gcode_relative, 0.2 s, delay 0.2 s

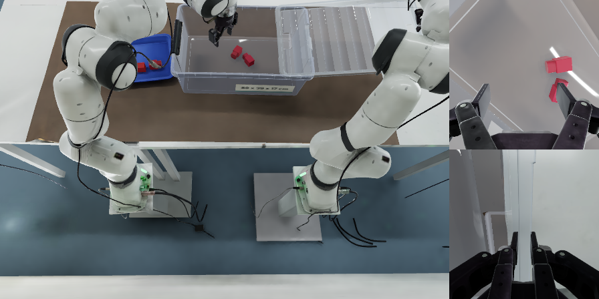R 548 -793 239, -1 -9 -100, 0 -100 9, 18. L 535 10 175, 10 2 -99, 73 -68 6, 78. Camera -306 4 1070, 36 -1 -93, 1 -100 1

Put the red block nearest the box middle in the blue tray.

T1 G91 G1 X0.0 Y0.0 Z0.0 A0.0 B0.0 C0.0 S0.0
T2 G91 G1 X2.3 Y-40.2 Z-25.9 A0.7 B-0.4 C-5.1 S77.8
